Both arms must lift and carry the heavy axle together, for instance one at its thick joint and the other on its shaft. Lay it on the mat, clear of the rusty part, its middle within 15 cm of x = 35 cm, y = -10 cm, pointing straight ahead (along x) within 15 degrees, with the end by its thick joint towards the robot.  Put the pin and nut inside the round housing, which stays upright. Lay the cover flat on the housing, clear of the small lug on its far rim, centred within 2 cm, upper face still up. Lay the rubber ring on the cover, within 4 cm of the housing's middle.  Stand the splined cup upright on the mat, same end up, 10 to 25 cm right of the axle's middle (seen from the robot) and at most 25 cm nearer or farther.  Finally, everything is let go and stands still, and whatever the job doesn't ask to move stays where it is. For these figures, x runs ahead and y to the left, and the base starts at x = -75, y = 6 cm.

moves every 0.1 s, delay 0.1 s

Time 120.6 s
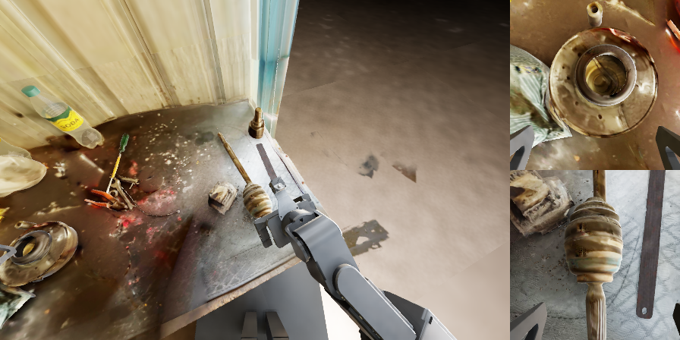C560 R514617285473583549588500548099e584608218 L354610252473591531576500565098e391543167

hold
L501501498
hold
hold
hold
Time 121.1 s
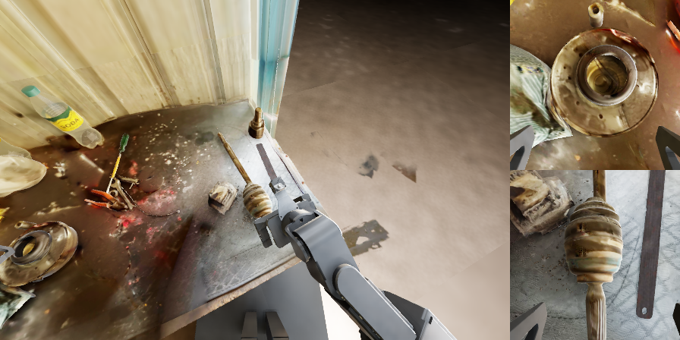C560 R514617285473583549588500548099e584608218 L354610252473591531575500566098e392543167

hold
hold
hold
hold
hold
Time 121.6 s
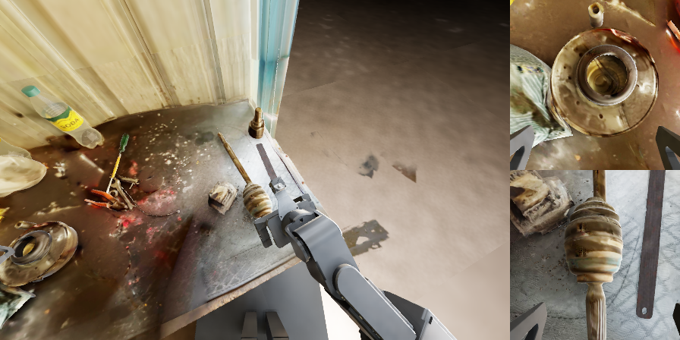C560 R514617285473583549588500548099e584608218 L354610252473591531575500566098e392543167

hold
hold
hold
hold
hold
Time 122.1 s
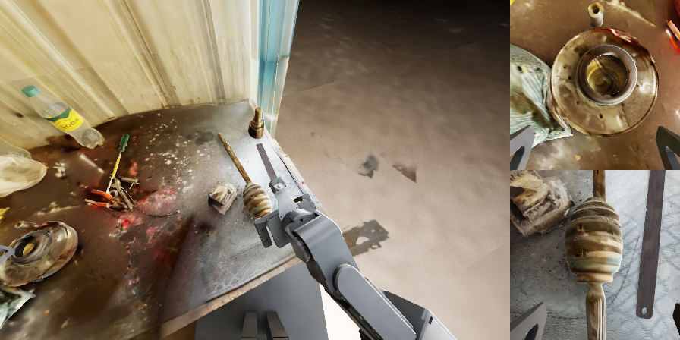C560 R514617285473583549588500548099e584608218 L354610252473591531575500566098e392543167

done
